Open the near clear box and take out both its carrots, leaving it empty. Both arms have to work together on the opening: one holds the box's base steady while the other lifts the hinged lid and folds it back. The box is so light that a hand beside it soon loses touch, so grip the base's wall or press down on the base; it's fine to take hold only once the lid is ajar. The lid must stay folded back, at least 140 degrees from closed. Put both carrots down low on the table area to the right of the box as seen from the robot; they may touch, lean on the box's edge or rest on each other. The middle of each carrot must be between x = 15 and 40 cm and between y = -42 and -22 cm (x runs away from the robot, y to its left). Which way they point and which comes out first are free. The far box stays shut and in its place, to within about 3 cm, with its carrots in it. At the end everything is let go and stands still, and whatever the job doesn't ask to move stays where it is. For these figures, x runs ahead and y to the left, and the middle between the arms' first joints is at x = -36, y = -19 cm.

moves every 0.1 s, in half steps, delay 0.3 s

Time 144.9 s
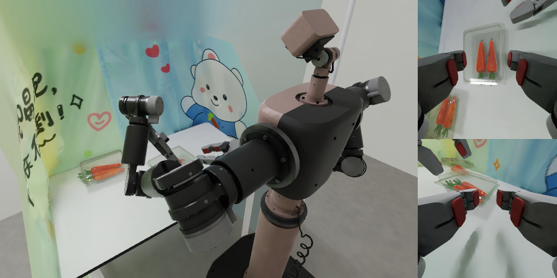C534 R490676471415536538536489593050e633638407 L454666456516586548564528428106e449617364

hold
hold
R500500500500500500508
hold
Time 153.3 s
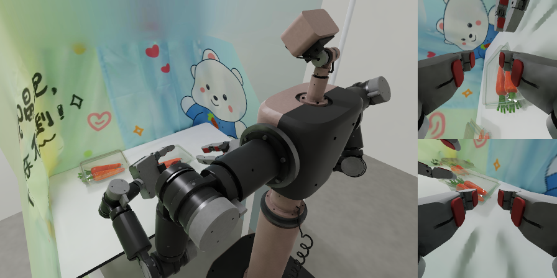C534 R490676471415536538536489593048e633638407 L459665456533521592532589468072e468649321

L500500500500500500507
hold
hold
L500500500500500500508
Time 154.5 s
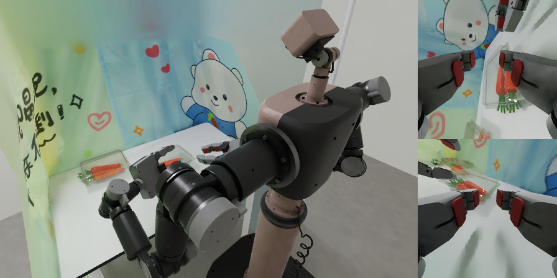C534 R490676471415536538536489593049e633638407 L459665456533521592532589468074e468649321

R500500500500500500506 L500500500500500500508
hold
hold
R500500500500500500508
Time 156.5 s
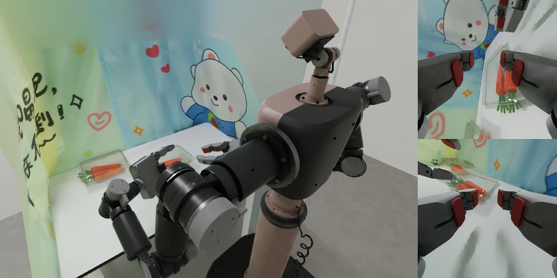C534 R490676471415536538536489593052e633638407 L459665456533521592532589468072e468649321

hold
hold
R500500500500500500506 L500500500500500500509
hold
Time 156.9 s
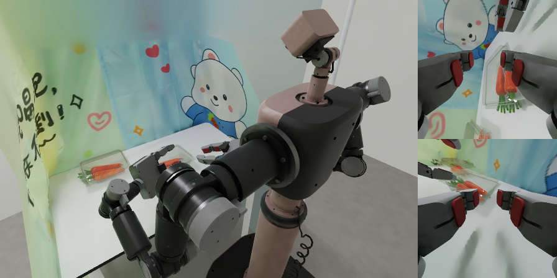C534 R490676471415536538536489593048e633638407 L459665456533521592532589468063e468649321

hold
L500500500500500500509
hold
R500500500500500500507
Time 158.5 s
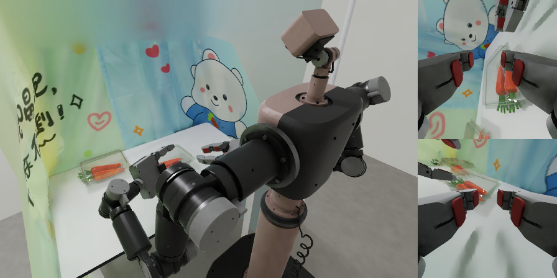C534 R490676471415536538536489593047e633638407 L459665456533521592532589468072e468649321

hold
hold
L500500500500500500509
R500500500500500500507
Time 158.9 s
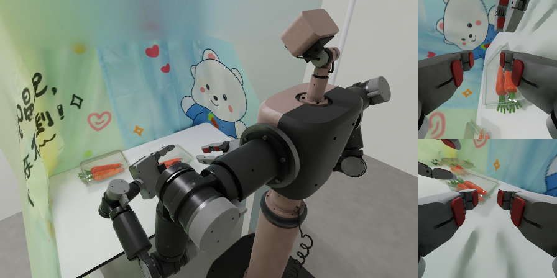C534 R490676471415536538536489593053e633638407 L459665456533521592532589468065e468649321

hold
L500500500500500500507
R500500500500500500508
hold
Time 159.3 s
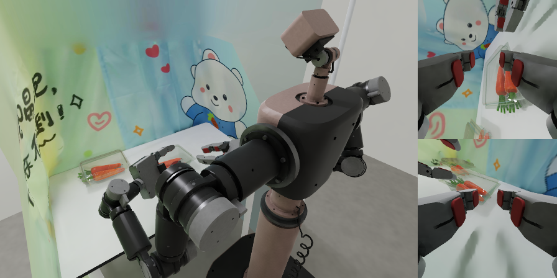C534 R490676471415536538536489593046e633638407 L459665456533521592532589468074e468649321

L500500500500500500506
R500500500500500500505
L500500500500500500505
R500500500500500500505
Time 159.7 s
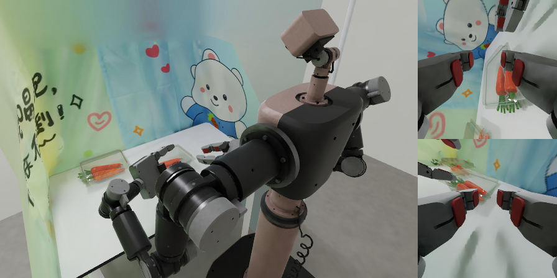C534 R490676471415536538536489593051e633638407 L459665456533521592532589468069e468649321

hold
L500500500500500500507
R500500500500500500505
hold
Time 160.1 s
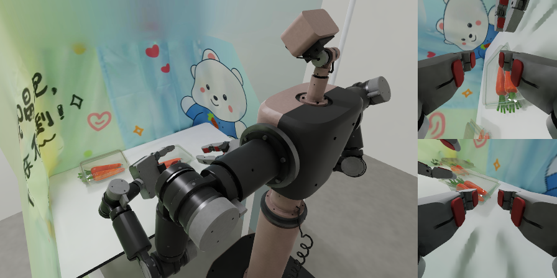C534 R490676471415536538536489593049e633638407 L459665456533521592532589468068e468649321

L500500502500500500508
R500500500500500500509
hold
L500500500500500500510
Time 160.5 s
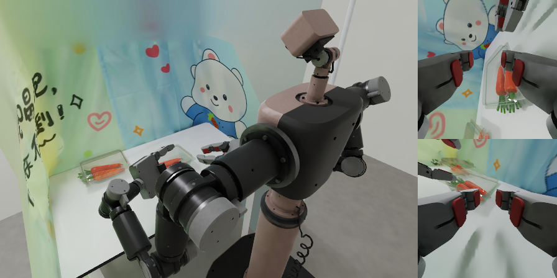C534 R490676471415536538536489593052e633638407 L459665456533521592532589468071e468649321

R500500500500500500506
hold
R500500500500500500505 L500500500500500500509
hold
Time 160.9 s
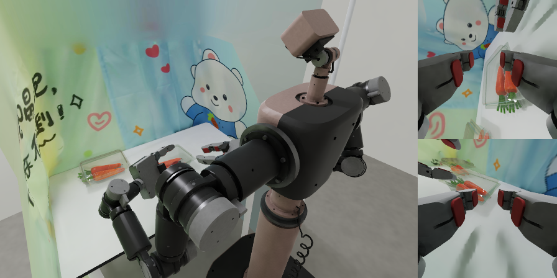C534 R490676471415536538536489593045e633638407 L459665456533521592532589468064e468649321

hold
R500500500500500500507 L500500500500500500508
hold
hold
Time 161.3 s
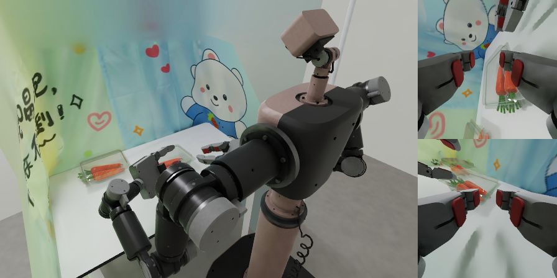C534 R490676471415536538536489593049e633638407 L459665456533521592532589468070e468649321

R500500500500500500507 L500500500500500500505
hold
R500500500500500500505 L500500500500500500507
hold
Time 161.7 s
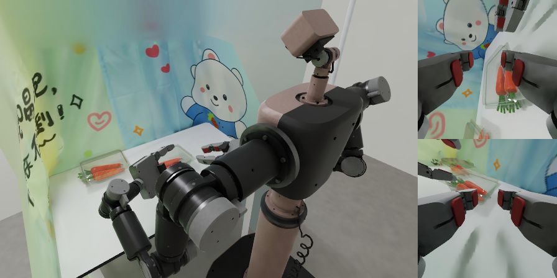C534 R490676471415536538536489593049e633638407 L459665456533521592532589468068e468649321

hold
R500500500500500500509 L500500500500500500509
hold
hold
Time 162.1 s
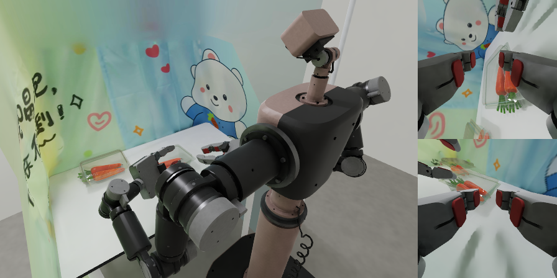C534 R490676471415536538536489593053e633638407 L459665456533521592532589468074e468649321

L500500500500500500510
hold
R500500500500500500506
hold
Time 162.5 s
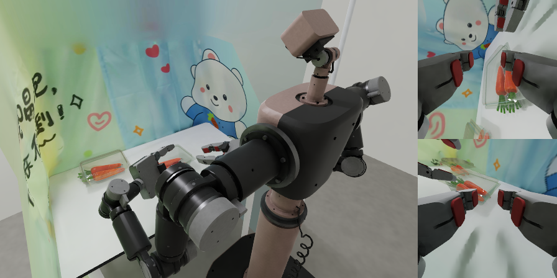C534 R490676471415536538536489593049e633638407 L459665456533521592532589468070e468649321

hold
R500500500500500500508 L500500500500500500506
hold
hold
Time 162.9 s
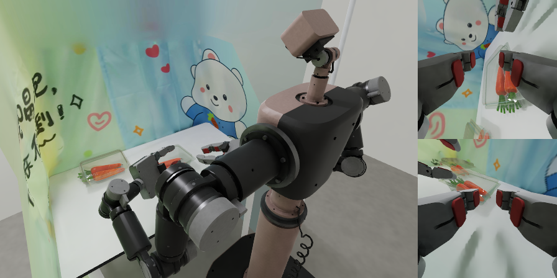C534 R490676471415536538536489593053e633638407 L459665456533521592532589468074e468649321

L500500500500500500509
hold
R500500500500500500506
L500500500500500500509
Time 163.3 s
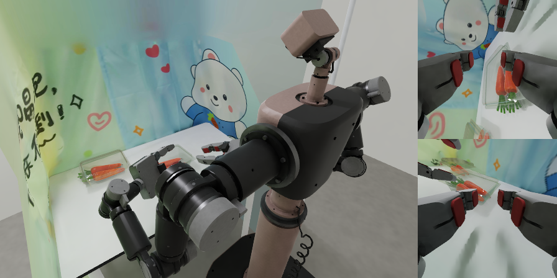C534 R490676471415536538536489593045e633638407 L459665456533521592532589468069e468649321

hold
R500500500500500500509
L500500500500500500507
hold
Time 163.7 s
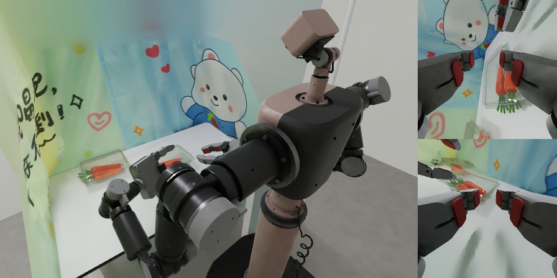C534 R490676471415536538536489593048e633638407 L459665456533521592532589468068e468649321

R500500500500500500505 L500500500500500500505
hold
hold
L502500500500500500506
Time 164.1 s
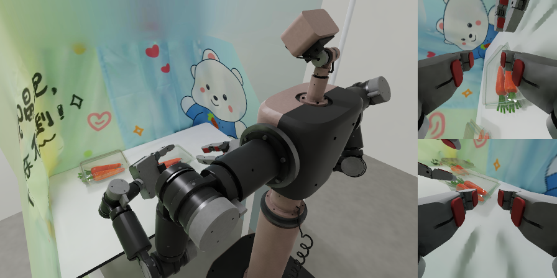C534 R490676471415536538536489593049e633638407 L459665456533521592532589468073e468649321

hold
R500500500500500500508
L500500500500500500511
hold
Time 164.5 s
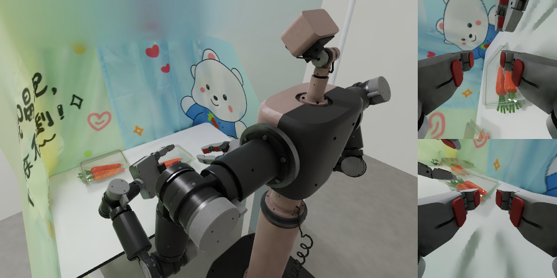C534 R490676471415536538536489593048e633638407 L459665456533521592532589468066e468649321

R500500500500500500505
L500500500500500500506
R500500500500500500505
L500500500500500500505
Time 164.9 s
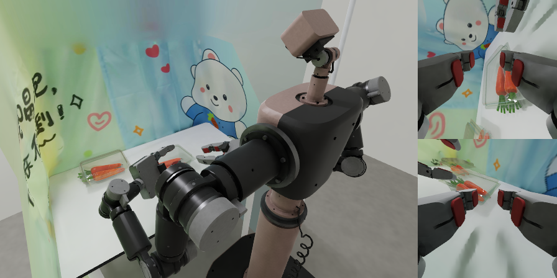C534 R490676471415536538536489593049e633638407 L459665456533521592532589468071e468649321

hold
R500500500500500500508
L500500500500500500507
hold
